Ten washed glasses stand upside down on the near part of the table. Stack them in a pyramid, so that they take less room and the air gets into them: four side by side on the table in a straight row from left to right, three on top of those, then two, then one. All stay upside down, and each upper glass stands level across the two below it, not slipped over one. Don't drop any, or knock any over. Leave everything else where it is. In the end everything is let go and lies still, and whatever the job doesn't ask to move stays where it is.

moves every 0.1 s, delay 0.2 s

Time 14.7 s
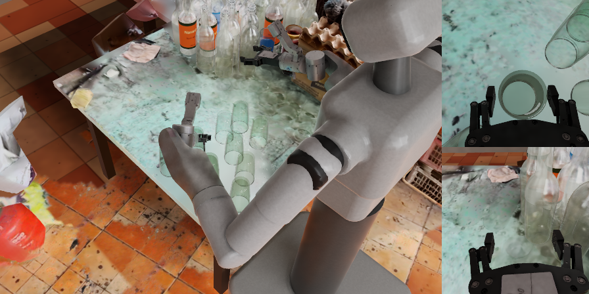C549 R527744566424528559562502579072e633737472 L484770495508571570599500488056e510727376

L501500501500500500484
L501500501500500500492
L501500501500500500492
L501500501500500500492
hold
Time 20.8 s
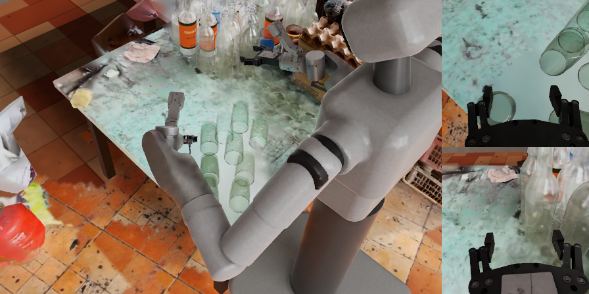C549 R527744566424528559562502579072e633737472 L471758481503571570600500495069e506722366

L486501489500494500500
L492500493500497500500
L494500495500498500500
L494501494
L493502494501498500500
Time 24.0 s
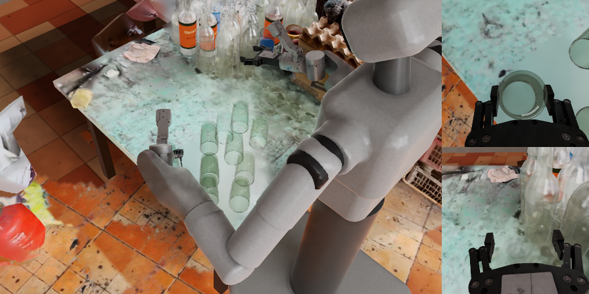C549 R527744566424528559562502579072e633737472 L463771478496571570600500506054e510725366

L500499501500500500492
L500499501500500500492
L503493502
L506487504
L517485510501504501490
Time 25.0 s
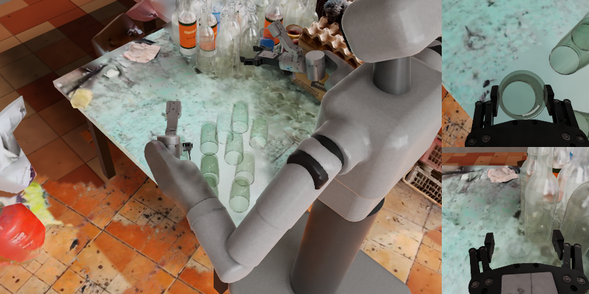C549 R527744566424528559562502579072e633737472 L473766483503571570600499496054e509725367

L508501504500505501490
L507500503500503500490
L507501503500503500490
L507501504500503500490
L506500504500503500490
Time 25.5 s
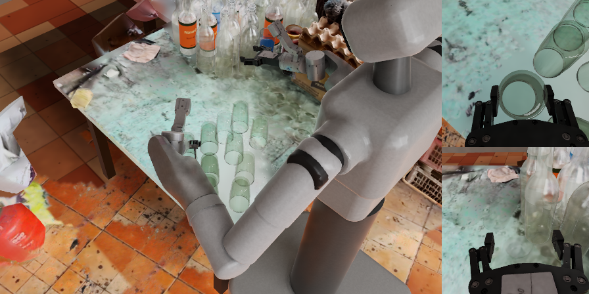C549 R527744566424528559562502579072e633737472 L478767485509571570599499488054e508724369

L505500503
L505500503
L506501504500501500490
L506500503
L503499502
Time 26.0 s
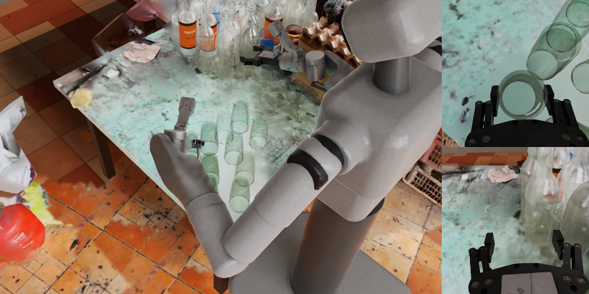C549 R527744566424528559562502579072e633737472 L481768486511571569599499485054e508724370

L500498501
L500498501
L500498501
L500498501
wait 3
L501503501
L501506502
L501506501
L500507500
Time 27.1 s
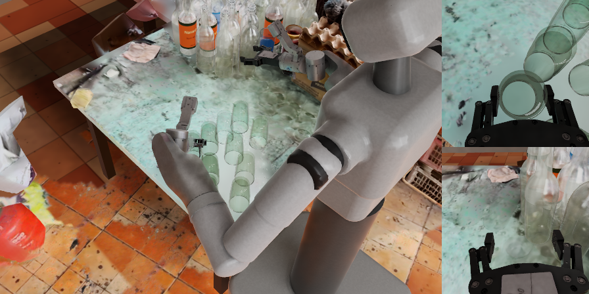C549 R527744566424528559562502579072e633737472 L482768487511571570599500484054e508724370

L500507500
L500508500
L500507500
L500505499500500500517
L500503499500500500517
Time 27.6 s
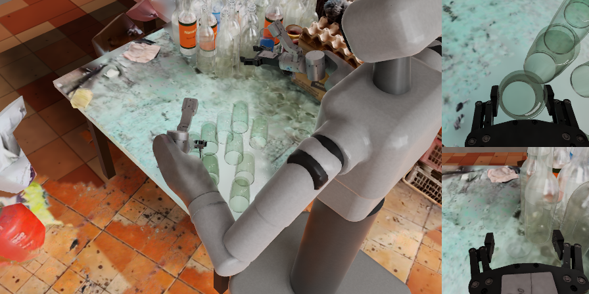C549 R527744566424528559562502579072e633737472 L482770488511571570599500484055e509725371

L500503498500500500514
L500504498
L500504497
L500503498
L500502499
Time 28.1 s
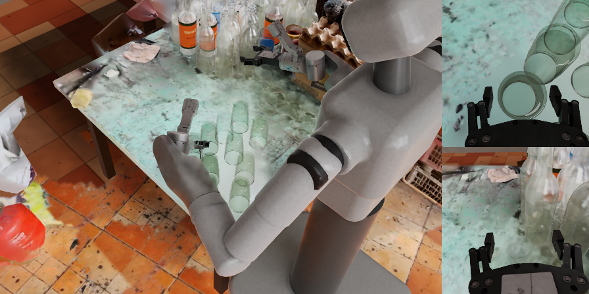C549 R527744566424528559562502579072e633737472 L482771488511571570599500484069e509725371

hold
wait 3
L500493498
L499487496
L503474495
L507465493500501500500
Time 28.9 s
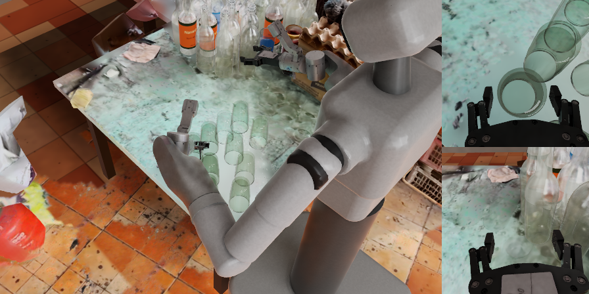C549 R527744566424528559562502579072e633737472 L482769487511571570599500485069e509725370

L518471496500503500500
L525482498501504501500
L534492500501505500500
L535497499500505500500
L536499500500505500500
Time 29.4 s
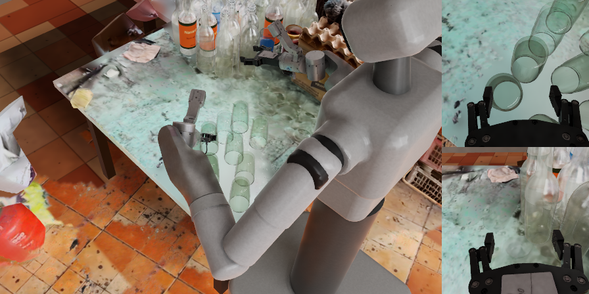C549 R527744566424528559562502579072e633737472 L491758485514571569598500481069e508723367

L535499501500505500500
L523499501500504500500
L519499501
L518500501501502500500
L521501501501503499500
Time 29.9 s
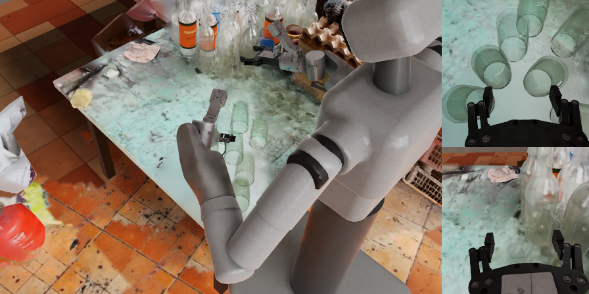C549 R527744566424528559562502579072e633737472 L503758485517571568597500475069e511725365

L512501501
L511500502
L510500502
L512501501
L510501501500502500500
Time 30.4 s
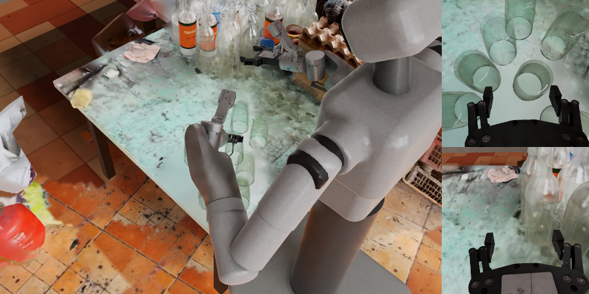C549 R527744566424528559562502579072e633737472 L510759485519571568596500473069e513726365

L508500501
L507500501
L507500502
L507500502
L505500501
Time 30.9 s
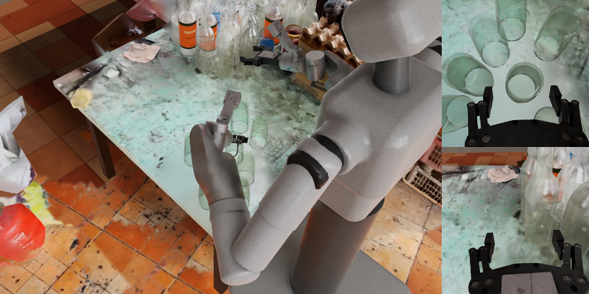C549 R527744566424528559562502579072e633737472 L513760485520571568596500471069e514726365

L502499500
L502499500
L502498501
L501499501
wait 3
L501506504
L502512507
L502516507
L501514506
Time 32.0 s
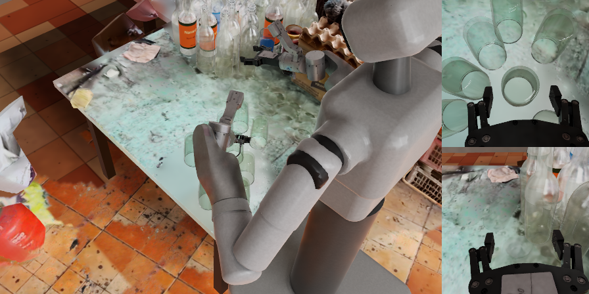C549 R527744566424528559562502579072e633737472 L515762487521571568596500471069e515727366

L501512505
L500508503
L500506502
L500506503
L500508503
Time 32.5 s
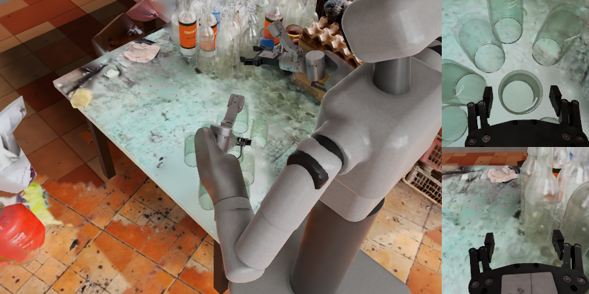C549 R527744566424528559562502579072e633737472 L515767489521571568596500471069e516729367

L500507503
L500506502500499500492
L500505502500499500492
L500505501499500500484
L500504500499500500484
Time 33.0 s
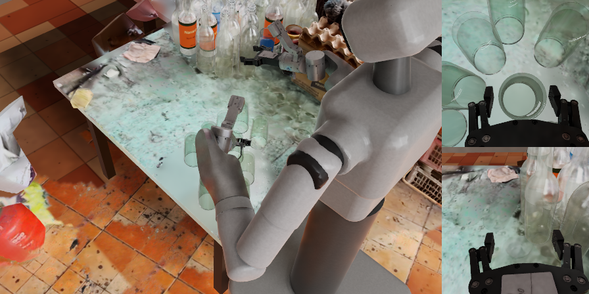C549 R527744566424528559562502579072e633737472 L516770491520571568596500471061e517729368

L500501500500500500484
L500500500500500500484
L499500500500500500492
L500493500500500500492
L500485501500500500492
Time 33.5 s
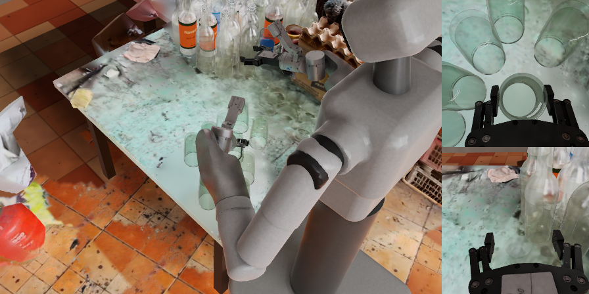C549 R527744566424528559562502579072e633737472 L516770490520571567596500471053e516729370

L503468505
L504456509501502500490
L507446515502504500490
L508444518502506501490
L508446523502507501490
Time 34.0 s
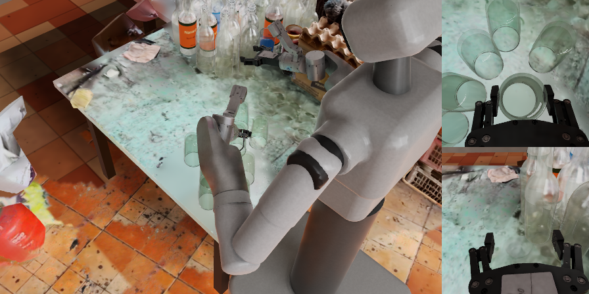C549 R527744566424528559562502579072e633737472 L518754493523572566595499468053e511727376

L506451526502507501490
L499468531502506501490
L494484533501504501490
L495495521
L496497518500502500490
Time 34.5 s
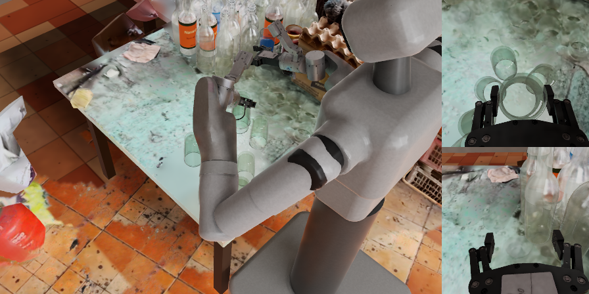C549 R527744566424528559562502579072e633737472 L519738506528571564592500460053e502722391

L495500519
L493500520501502500490
L496500512
L497500509
L498500509
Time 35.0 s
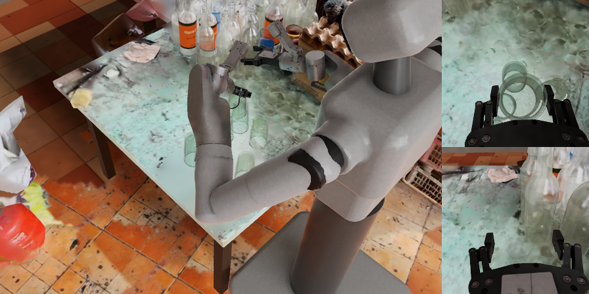C549 R527744566424528559562502579072e633737472 L517739513530571564590500457053e500719398

L497500510500501501490
L497500509
L498499507
L498499506
L497500507
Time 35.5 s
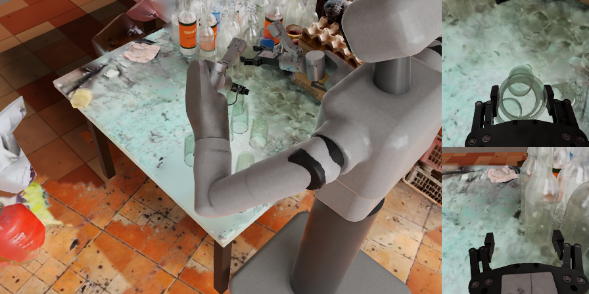C549 R527744566424528559562502579072e633737472 L516739517530571564590500457053e500718402

L497499507
L499499504
L500498502
hold
hold
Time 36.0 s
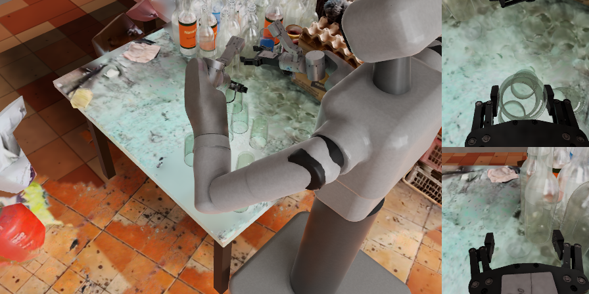C549 R527744566424528559562502579072e633737472 L515739519530571563590500457053e500718403

hold
L500502500
L500505499
L499505499
L499506499
L499507499
L499507499
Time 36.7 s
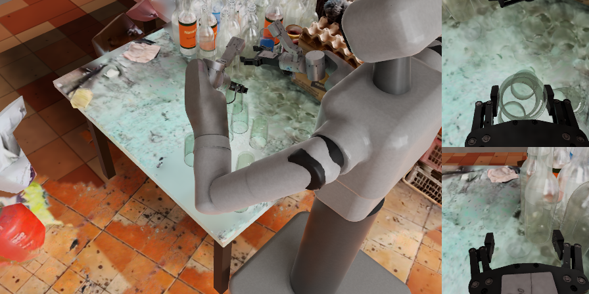C549 R527744566424528559562502579072e633737472 L515741520530571564590501456053e500718403

L499506499
L499504499500500500517
L500503499500500499517
L500502499499500499514
L500502499
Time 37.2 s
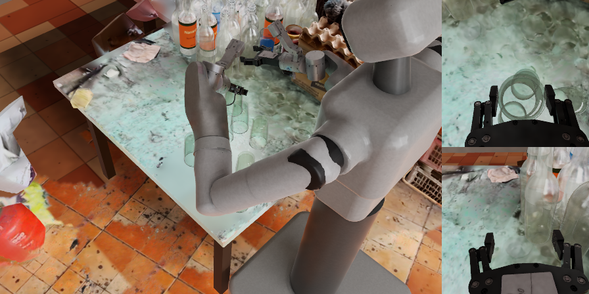C549 R527744566424528559562502579072e633737472 L515742519531571564590501456067e500718403

L500501499
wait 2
L499493498
L498485496
L496477488
L494473480
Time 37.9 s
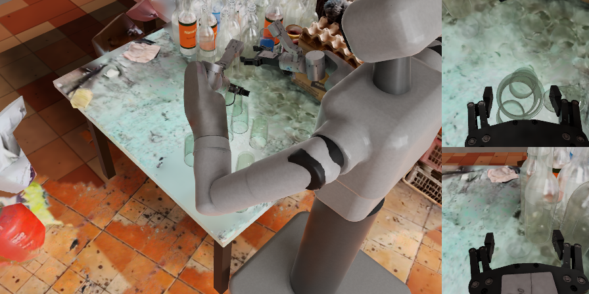C549 R527744566424528559562502579072e633737472 L515739518532571563590499456069e499718400

L496484472501499501500
L499495468
L508512468500498500500
L513519473
L521526482500498500500
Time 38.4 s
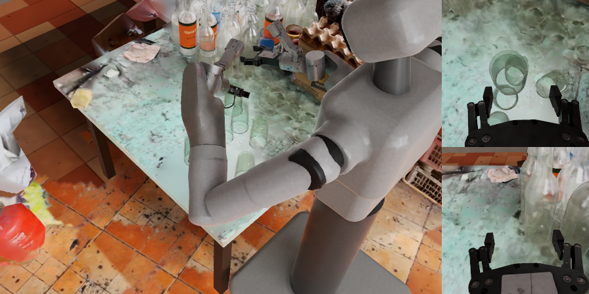C549 R527744566424528559562502579072e633737472 L515736504530571564591500458069e500720391

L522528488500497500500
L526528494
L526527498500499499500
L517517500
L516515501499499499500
